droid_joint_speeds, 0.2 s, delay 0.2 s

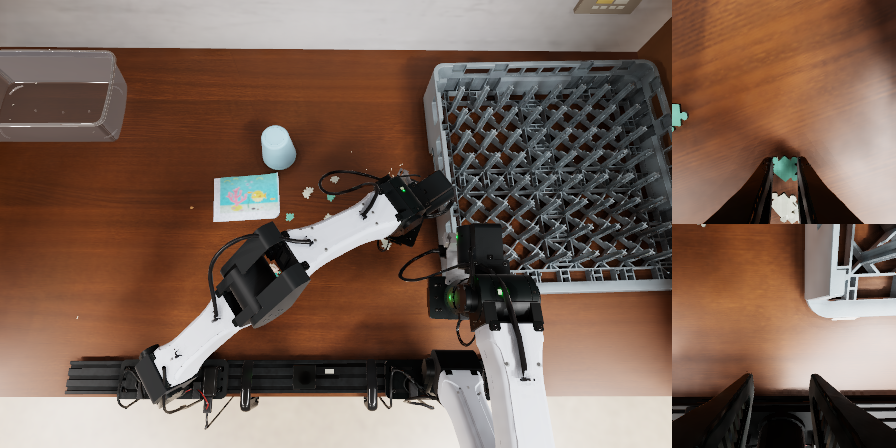R joints 0 51 45 -76 0 0, 139 -250 128, 14 -1 -99, -1 -100 1, 37. L joints -57 143 120 -59 -7 -34, 302 -171 14, 17 -6 -98, -38 -92 -1, 17. Camera 32 -45 885, 30 -1 -95, 0 -100 1

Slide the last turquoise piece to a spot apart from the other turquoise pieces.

[0.00, 0.00, 0.00, 0.00, 0.00, 0.00, 0.61, 0.02, -0.25, -0.35, 0.15, 0.04, 0.26, 0.84]
